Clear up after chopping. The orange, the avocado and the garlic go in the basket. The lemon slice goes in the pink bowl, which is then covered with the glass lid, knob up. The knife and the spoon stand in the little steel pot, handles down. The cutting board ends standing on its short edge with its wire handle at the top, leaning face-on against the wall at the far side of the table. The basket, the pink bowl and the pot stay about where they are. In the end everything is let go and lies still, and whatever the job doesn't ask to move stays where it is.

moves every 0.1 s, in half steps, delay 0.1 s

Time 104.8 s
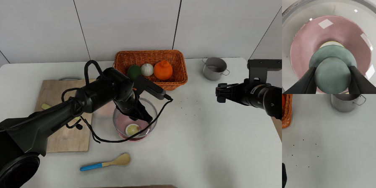C557 R575629340500576566600501498099 L496651331516597516578498437031

R496494510 L496518496
R498494508 L498516498
R498496506 L498512500
R500498504 L500506502
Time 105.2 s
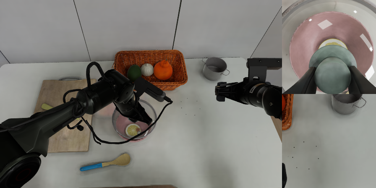C557 R575628341500575566600501499099 L495653330513598516578500437031

hold
hold
hold
hold
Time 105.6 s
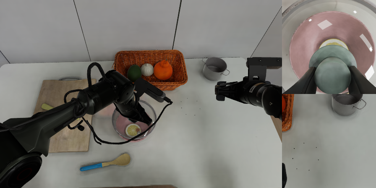C557 R574628342500575567600501499099 L495653330513598516578500437031

hold
L502516502
L504532504
L504546504
L504550504
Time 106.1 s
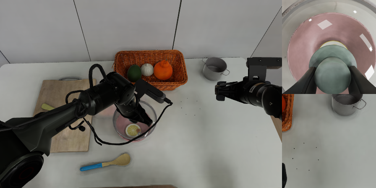C557 R574628342500575567600501499099 L496657331513598516578500437031

L502536502
L500522504
L500508502
L500502504
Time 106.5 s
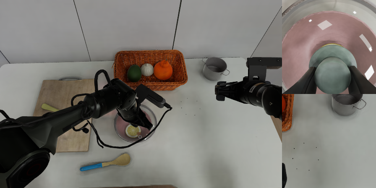C557 R574628342500575567600501499099 L496662331513598516578500437031

L498500502500500500521
L498500502500500500521
L498500502500500500518
hold
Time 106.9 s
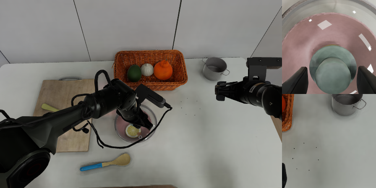C557 R574628342500575567600501499099 L496662331514598516578500437051

hold
hold
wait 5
R466498502499506516481 L492474500498496500500
R434496505496510534481 L488448499
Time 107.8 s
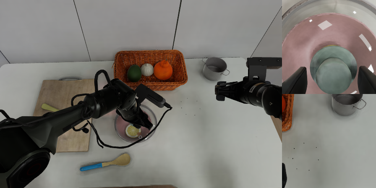C557 R574628342499575567600502498091 L496662331513598516578500437051

R392494503492520556460 L462434504498478500500
R364494500485524569460 L439428511500464500500
R344504487473528575467 L403456522500438498500
R339514479463530574486 L375482528498420500500
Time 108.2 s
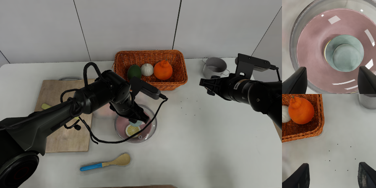C557 R553627343482575564593535486040 L488651333511598519587499451051

R339530465453530568495 L350508531498406500495
R342542457445530564500 L342522533498398500495
R346550445439530555500 L340524535500396498495
R349554437436530549500 L344524537500396498500
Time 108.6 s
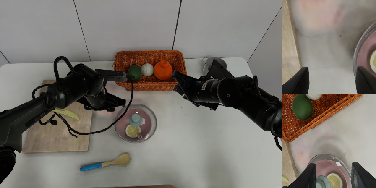C557 R527632338463579548570558459036 L462654339499598520600500504046

R357558426434532539500 L344522537502398498500
R364562418433532531500 L344524537502398498500
R374572408431532521500 L344528535500398498500
R382580403429530515500 L344532535498398498500
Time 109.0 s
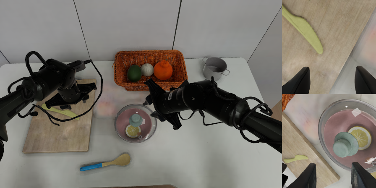C557 R503642327454585527549550428036 L436657345489598518581499559045

R395588393430530505500 L358528532498406500500
R405592388430532499500 L373524524496416500500
R423584390438530493500 L407518514496438500500
R437576397444526490500 L436514507496456500500
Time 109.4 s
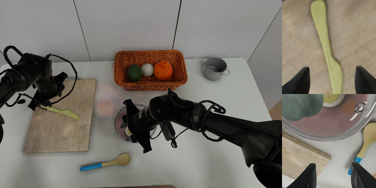C557 R486657310455589504533520408036 L415660351482598511544498590045

R458554420458520490500 L468510501496476502500
R473538439470514491500 L486506499496490502500
R490520462482506493500 L496506496
R497508478488502495500 L498504496
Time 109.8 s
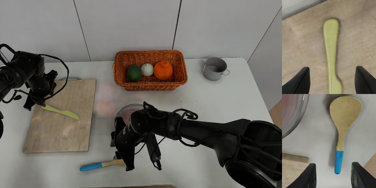C557 R480665301459591493524504403036 L411661351481598509536498593045

R503502486492500498500 L498504496
R505500488494498498500 L498504496
R507500486494498498500 L498504498
R507502488
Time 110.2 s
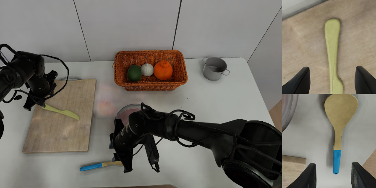C557 R479665301459591492524503403036 L411662351481598508535500594045

R504500490
R504500494
R502500496
hold
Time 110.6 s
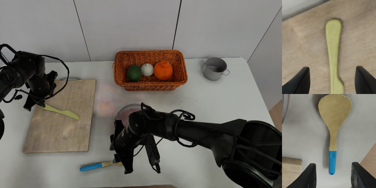C557 R480665300459591490525500403036 L411662351480598507535500594045

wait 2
R490522498500502500500
R480544495
R466570490500504500500
R458586490502504500500
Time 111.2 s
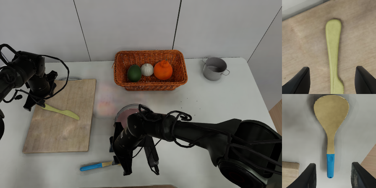C557 R478670298460591489524498403036 L411662351480598507535500594045

R460578492
R466564498
R474538503506502504500
R480520505506500504500
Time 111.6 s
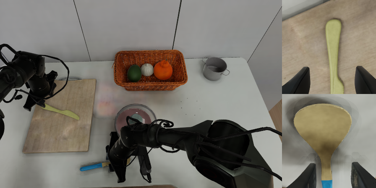C557 R474682296461591489522498402036 L411662351480598507535500594045

R486508505
R492504506
R494502504504500502495
R494502504502500502495
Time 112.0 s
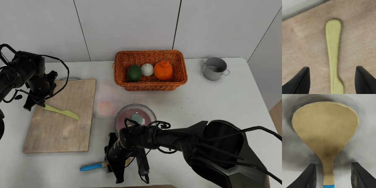C557 R473683296460591490522499402034 L411662351480598507535500594045

R494502504502500500492
R496502504502500500492
R496502504502500500492
R498502502502500500492
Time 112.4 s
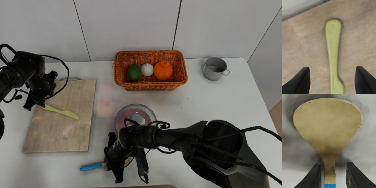C557 R472683297459591490522499402023 L411662351480598507535500594045

R498502502502500500492
R500502500502500500492
R502502500500500500493
R502502498500500500494
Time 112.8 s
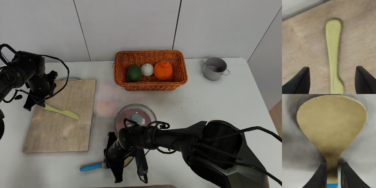C557 R472683297459591491522500402012 L411662351480598507535500594045

R502500498500498498495
R502502498500500498495
R502500498500500500495
R502500500500500500506
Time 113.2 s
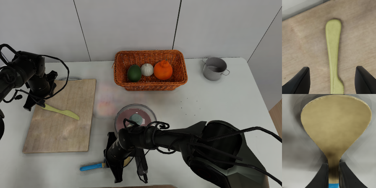C557 R472683297459591491522500402010 L411662351480598507535500594045

hold
hold
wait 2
R500470500
R500438500
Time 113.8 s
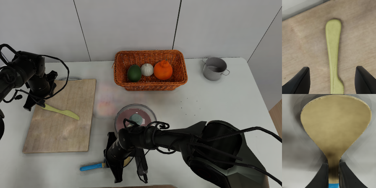C557 R472683297459591491522501402011 L411662351480598507535500594045

R499400516506498506500
R496370534514496511500
R499360570527492519500
R504362596537492522500
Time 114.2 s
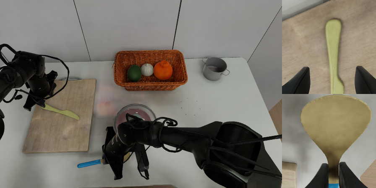C557 R472667300456590495525506403011 L411662351480598507535500594045

R515368619547490524500
R520370629555488524500
R530368629561488521500
R534364632565490519500
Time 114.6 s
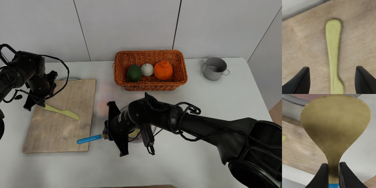C557 R475650318446583513528532410011 L411662351480598507535500594045

R544358626567492517500
R551356622569494513500
R563366621570496505500
R573376623570498499500
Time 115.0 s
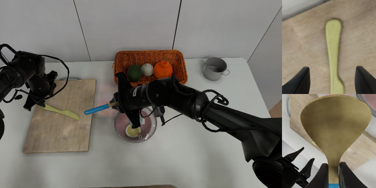C557 R483631336440572536529561427011 L411662351480598507535500594045

R586398628569500489500
R596414632569502479500
R606428633569502471500
R614434631568502465500
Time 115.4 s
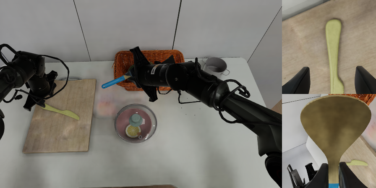C557 R497622356447562558537578450011 L411662351480598507535500594045

R622436628566502459500
R627438624564502455500
R631444616562502451500
R635446608560504447500
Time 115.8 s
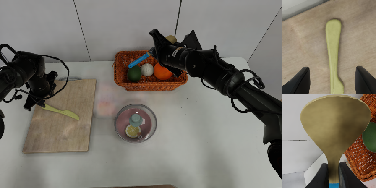C557 R517615375460552576556579476011 L411662351480598507535500594045

R640458600553504444500
R640470596547506442500
R640496590537506440500
R638518586529508441500
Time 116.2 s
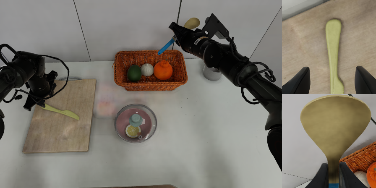C557 R539615390475543587579561492011 L411662351480598507535500594045

R639538578523508441500
R641548572519506441500
R643550562515504439500
R646550557513504439500
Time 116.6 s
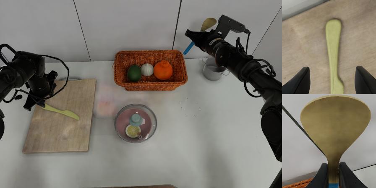C557 R561627401492544590594534492011 L411662351480598507535500594045

R634542546510502444500
R620534537510502450500
R589516528508500462500
R565500521509500472500
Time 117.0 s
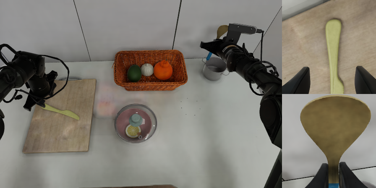C557 R581639405504545589599507492011 L411662351480598507535500594045

R537482516509500484500
R521472513510500490500
R511470513510500494500
R509470512510500496500
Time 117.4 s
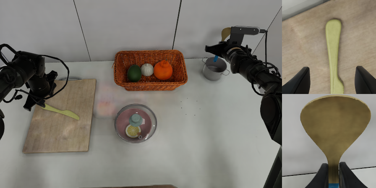C557 R584641406506545589600502493011 L411662351480598507535500594045

R510470510510502498500
R510472510510502498500
R510476508508502498500
R508484504
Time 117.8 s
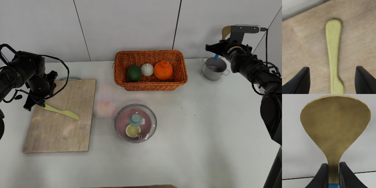C557 R585639407506542591600500493011 L411662351480598507535500594045

R504492502
R500496500
hold
hold
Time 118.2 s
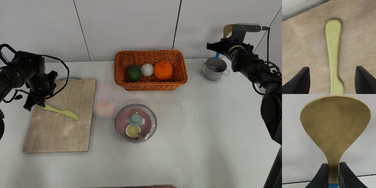C557 R585638408507541591600501492011 L411662351480598507535500594045

hold
hold
R500518502
R500538504
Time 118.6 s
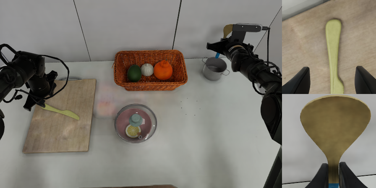C557 R585638408507540591600501492011 L411662351480598507535500594045

R500566506
R500596504
R498604504
R498598504
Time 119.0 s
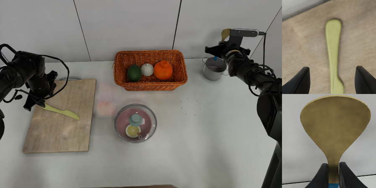C557 R586648409507539592600501492011 L411662351480598507535500594045

R498572506
R498552508
R499534512
R499522516
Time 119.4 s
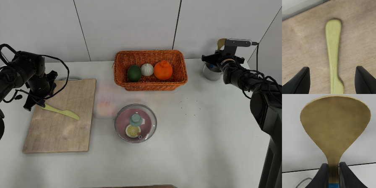C557 R586657410507541591600501492011 L411662351480598507535500594045

R499516516
R497518512
R498520506
R498520502
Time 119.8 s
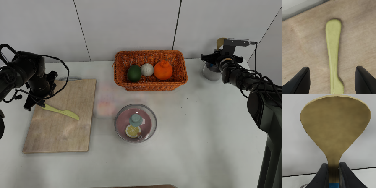C557 R586658413507539592600501492011 L411662351480598507535500594045

R498518500
R498514500
R498512500
R498510498
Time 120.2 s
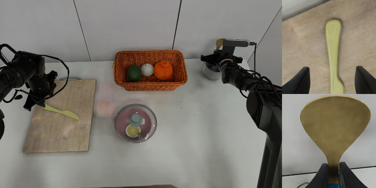C557 R586659413507539592600501492011 L411662351480598507535500594045

R498512498498498500524
R498510498498498500524
R500510498498498500515
R500506498
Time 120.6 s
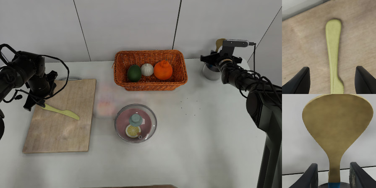C557 R585660413506540591600501493034 L411662351480598507535500594045

hold
hold
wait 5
R499496484 L494522504
R497488468 L486544509500498500500
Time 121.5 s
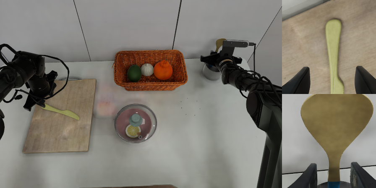C557 R586661412506541591600501493034 L411662351480598507535500594045

R493470438 L477570513
R490446419 L473586515
R464430404506498506500 L474580509
R441428397507494512500 L480570503
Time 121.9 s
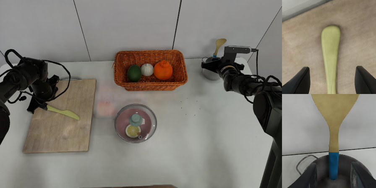C557 R585657399506543590600501493034 L408674353480598506535501594045

R402434404507488524500 L486546501
R368440414509484532500 L490530502
R343444423508478538500 L492516500
R335446427508478540500 L494510498
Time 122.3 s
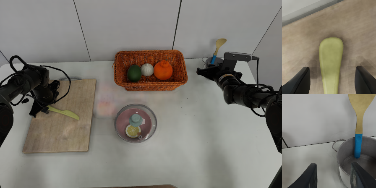C557 R567649384494541591599517499034 L407679353480598507535501594045

R335446427506476540500 L494506496502498500495
R335446427506478542500 L494506496502498500495
R337448427506478542500 L496504496500498500490
R339448427506478542500 L498500500500498500490
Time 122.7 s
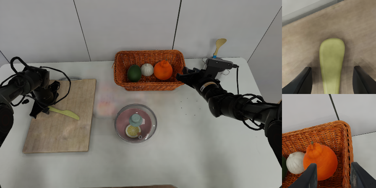C557 R540642371473536589592538512034 L407680353480598507534500594037

R343448427504480544500 L498500498500498500490
R343446425504480544500 L498500498500500500490
R357450430504482540500 L500500498500500500490
R371454434504484538500 L500500498500500500490
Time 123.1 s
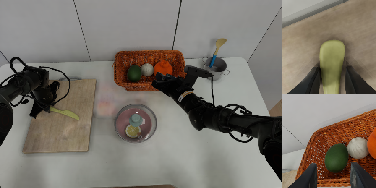C557 R514636360456527585579557523034 L406680353480598507534500594022

R406462452503490528500 L500500498500500500490
R433472465503494522500 L500500498500500500495
R465484482501496512500 L500500498500500500495
R482488493502498508500 L500500498500500500495
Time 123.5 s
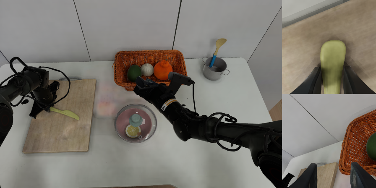C557 R502631353449520583570566527034 L406680353480598507534500594022

R490494498 L500500500500500500505
R492494498
R492494498
R490494498
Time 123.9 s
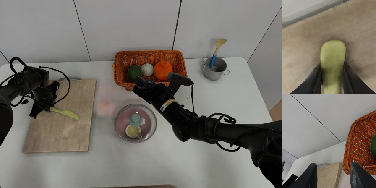C557 R502631353448520583569567527034 L406680353480598508534500594022

R492494500
R494496500
hold
hold
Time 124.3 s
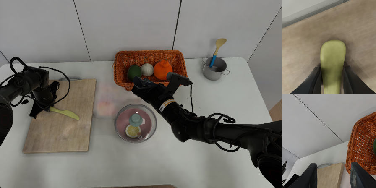C557 R501630353448519583568567528034 L406680353480598508534500594022

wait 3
L504470500
L506440500500498498500
L530414503500492490500
L556398508505486480500
L604408513506478464500
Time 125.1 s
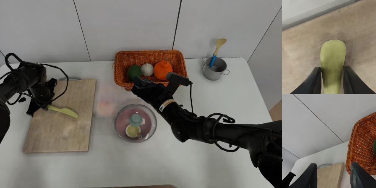C557 R501630353448519583568567528034 L407671353482598506529500596022

L641424514506474454500
L672440514507468444500
L684448514507466440500
L687448516507464438500
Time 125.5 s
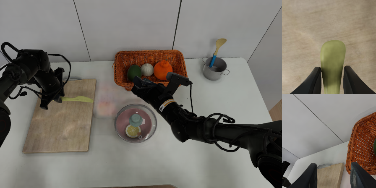C557 R501630353448519583568567528034 L430662354506600507512492599022

L685446518505462438500
L685444520507462438500
L687442522509462436500
L671444522509464442500
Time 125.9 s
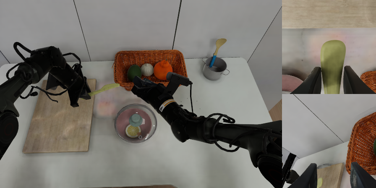C557 R501630353448519583568567528034 L458657356534593512487492599022

L653450517506466446500
L614460511504474460500
L584468510505480470500
L550474508505488482500
